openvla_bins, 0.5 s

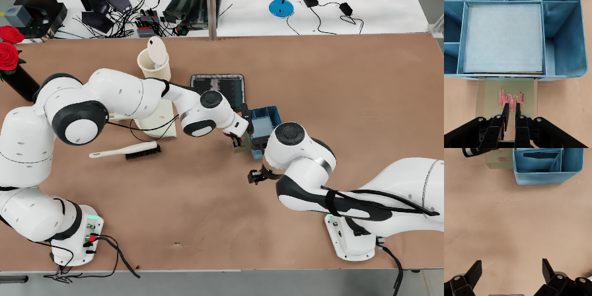R 163 113 997, 1 41 91, 98 -19 8, 88. L 69 -39 1205, 29 34 90, 20 89 -40, 14. Camera 1141, 0 -41 -91

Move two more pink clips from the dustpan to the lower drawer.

128 128 128 128 128 128 255 128 129 129 128 127 128 69
